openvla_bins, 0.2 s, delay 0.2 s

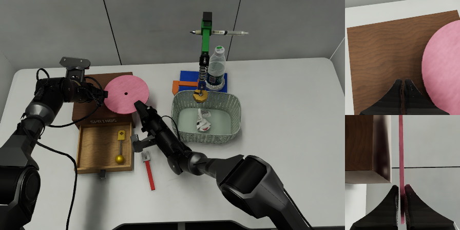R -102 -28 899, -58 -70 41, -2 -48 -87, 3. L -245 -68 887, 10 -5 99, 99 10 -9, 0. Camera 880, -3 -48 -88

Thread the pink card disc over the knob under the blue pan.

128 128 127 128 128 128 0 128 128 128 128 128 128 0
